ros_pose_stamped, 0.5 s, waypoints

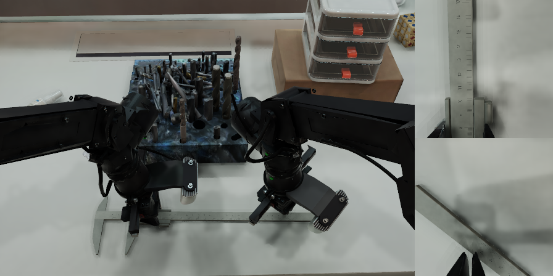R 323 -149 20, 3 -15 -99, -70 71 -13, 5. L 325 78 14, -3 -30 -95, -100 5 1, 29. Camera -124 13 718, 66 -4 -75, -5 -100 1
right_pose: {position: {x: 0.3232, y: -0.1490, z: 0.0201}, orientation: {x: 0.376, y: -0.923, z: 0.077, w: 0.016}}
right_gripper: {position: 0.0052}
left_pose: {position: {x: 0.3248, y: 0.0780, z: 0.0137}, orientation: {x: 0.681, y: -0.716, z: 0.099, w: 0.113}}
left_gripper: {position: 0.0294}

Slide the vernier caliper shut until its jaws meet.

right_pose: {position: {x: 0.3166, y: -0.1597, z: 0.0086}, orientation: {x: 0.376, y: -0.922, z: 0.088, w: 0.033}}
right_gripper: {position: 0.0046}
left_pose: {position: {x: 0.3254, y: 0.0861, z: 0.0137}, orientation: {x: 0.681, y: -0.716, z: 0.101, w: 0.115}}
left_gripper: {position: 0.0184}
